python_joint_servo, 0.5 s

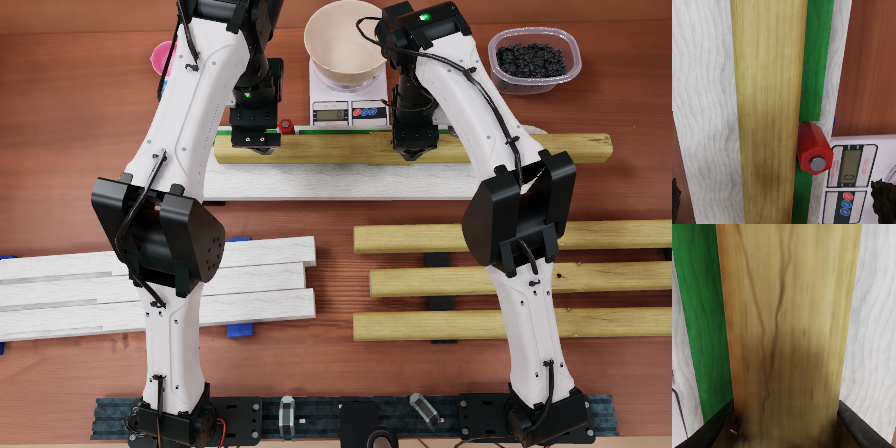R joints 21 145 141 -91 0 111, 435 -96 92, -8 -4 -100, -100 2 8, 43. L joints -15 134 138 -91 0 -103, 442 139 159, 5 -1 -100, 100 -2 5, 92. Camera 62 22 783, 32 1 -95, -1 -100 -2
right.servo_j([0.363, 2.531, 2.459, -1.597, 0.007, 1.929])
right.gripper.move(0.043)
left.servo_j([-0.254, 2.345, 2.401, -1.581, 0.006, -1.797])
left.gripper.move(0.092)

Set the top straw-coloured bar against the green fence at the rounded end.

right.servo_j([0.419, 2.601, 2.657, -1.625, -0.041, 2.002])
right.gripper.move(0.025)
